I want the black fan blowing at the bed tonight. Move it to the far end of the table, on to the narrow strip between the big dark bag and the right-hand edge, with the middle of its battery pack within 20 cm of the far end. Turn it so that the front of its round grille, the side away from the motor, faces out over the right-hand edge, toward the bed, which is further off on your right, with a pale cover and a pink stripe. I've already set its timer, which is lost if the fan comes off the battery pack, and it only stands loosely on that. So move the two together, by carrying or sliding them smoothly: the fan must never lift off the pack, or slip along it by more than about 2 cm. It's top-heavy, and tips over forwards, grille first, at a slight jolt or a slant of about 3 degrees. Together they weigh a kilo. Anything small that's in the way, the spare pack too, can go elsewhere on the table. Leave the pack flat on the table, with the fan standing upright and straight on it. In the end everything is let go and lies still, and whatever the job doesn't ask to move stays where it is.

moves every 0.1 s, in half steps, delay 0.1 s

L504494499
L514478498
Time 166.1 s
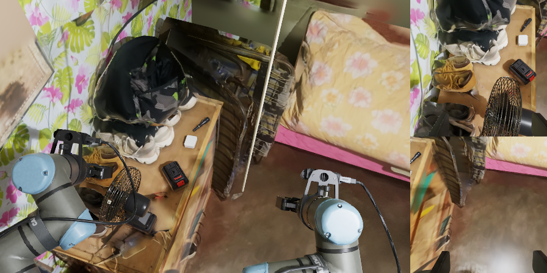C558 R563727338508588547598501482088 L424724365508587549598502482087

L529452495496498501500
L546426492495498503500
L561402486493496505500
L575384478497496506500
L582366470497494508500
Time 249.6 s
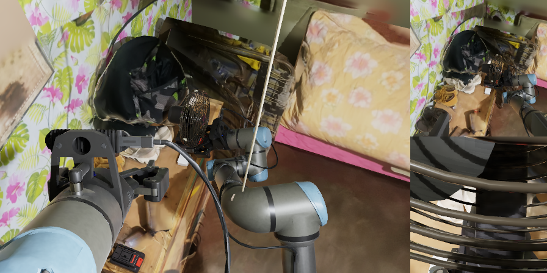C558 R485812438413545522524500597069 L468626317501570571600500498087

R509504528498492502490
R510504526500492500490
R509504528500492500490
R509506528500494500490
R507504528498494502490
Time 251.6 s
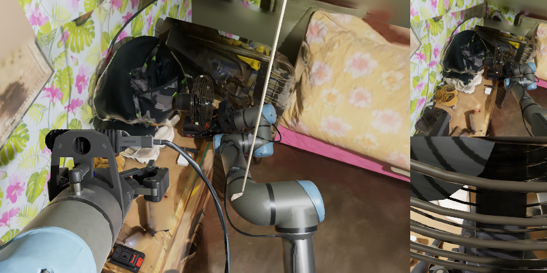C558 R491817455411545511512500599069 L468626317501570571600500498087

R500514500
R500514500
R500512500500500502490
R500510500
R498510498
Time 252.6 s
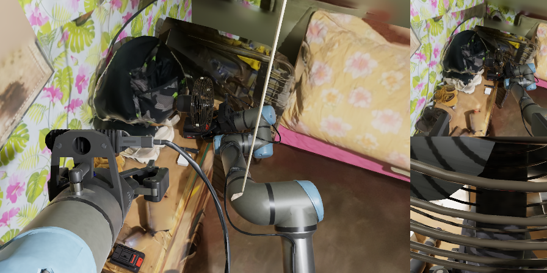C558 R491820455411544511512500599069 L468626317501570571600500498087

R498508498
R498508498
R498510498
R498512498
R498512498
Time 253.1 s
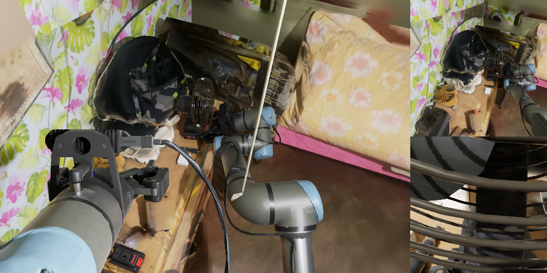C558 R491821456410543511512500599069 L468626317501570571600500498087

R500512498
R500512498
R500512498
R500512498
R500512498
R500512498
R500512498
R500512498
R500512498
R500512498
R501512496
R501512496
R501512496
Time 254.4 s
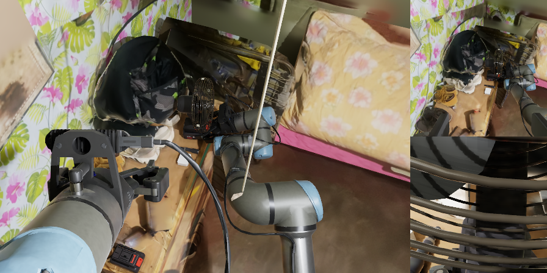C558 R491821456410543511512499599069 L468626317501570571600500498087

R500512498
R500512498
R501512496498500500514
R501512496498500500510
R501512496498500500510
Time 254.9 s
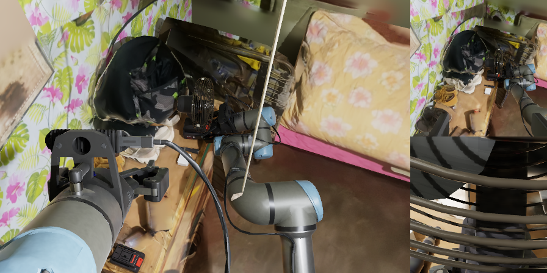C558 R491821456410543511512500599079 L468626317501570571600500498087

R500508498
hold
hold
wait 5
R510498500
R523494498
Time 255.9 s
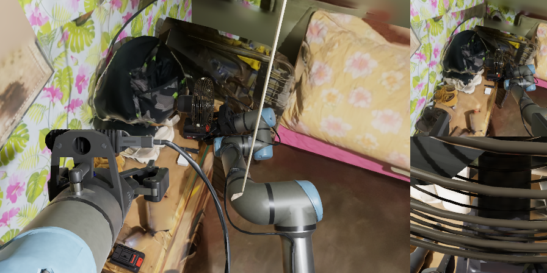C558 R491822455410543510512501599079 L468626317501570571600500498087

R529492497
R529488497
R529488497
R531488497
R531488497
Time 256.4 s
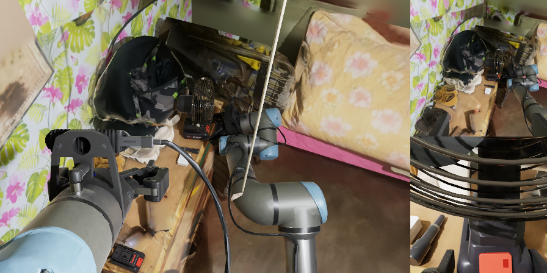C558 R498822454410543510512501599079 L468626317501570571600500498087

R531486497
R529488497
R525480496502500500508
R523474498502500500508
R521468498502500500508
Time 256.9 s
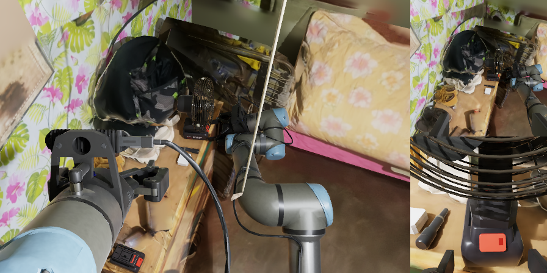C558 R504819454410543510512500599088 L468626317501570571600500498087

R520470499
R520468499
R520470499
R520468499
R520468499
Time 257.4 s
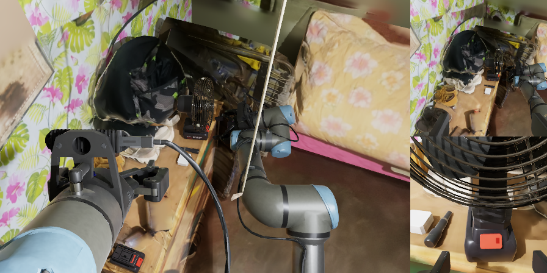C558 R509815453410543510512501599088 L468626317501570571600500498087

R518468499
R512476500
R504486501
R500492500
R500492500
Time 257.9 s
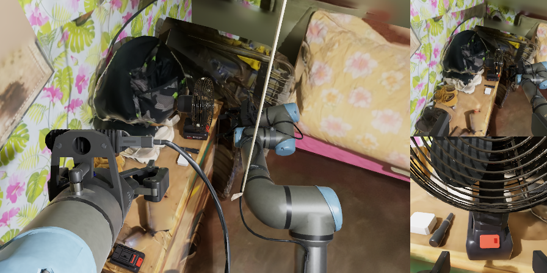C558 R511811453410543510512500599088 L468626317501570571600500498087

R500492500
R500492500
R500494500
hold
hold
hold
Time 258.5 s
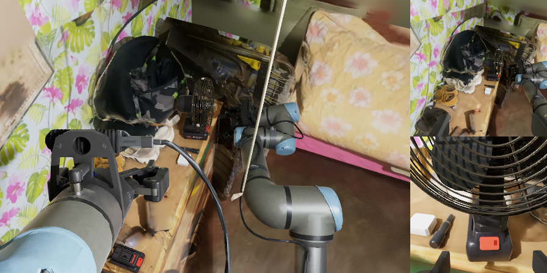C558 R511811453410543510512500599088 L468626317501570571600500498087

hold
hold
hold
hold
hold
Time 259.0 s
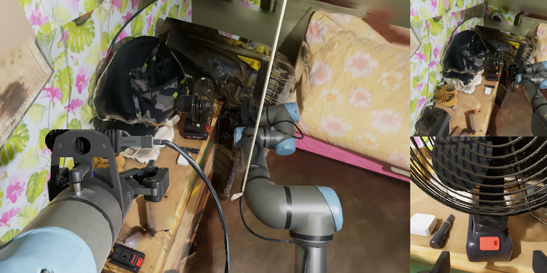C558 R511810453410543510512500599088 L468626317501570571600500498087

hold
hold
hold
hold
hold
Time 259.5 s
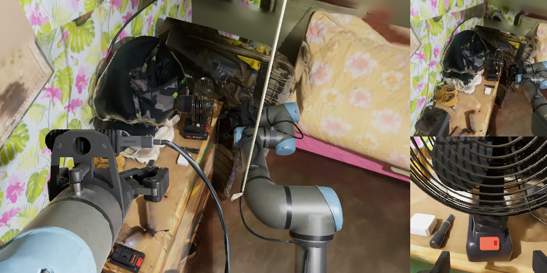C558 R511810453410543510512500599088 L468626317501570571600500498087

done
